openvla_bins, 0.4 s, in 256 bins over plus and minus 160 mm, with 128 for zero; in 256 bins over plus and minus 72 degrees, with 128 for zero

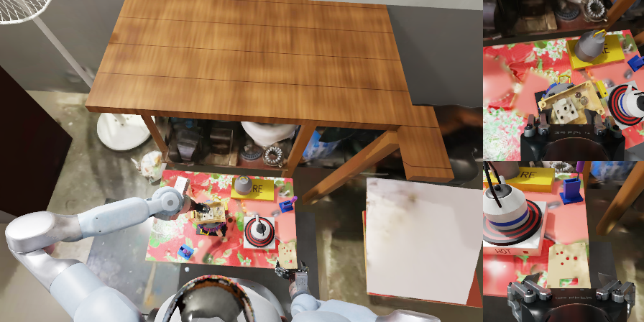R 214 446 1270, -3 -24 97, 100 -1 3, 99. L -162 195 1183, 27 23 94, 93 20 -32, 58. Camera 1362, 2 -45 -89

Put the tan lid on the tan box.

128 128 128 128 128 128 247 60 130 102 150 160 162 148
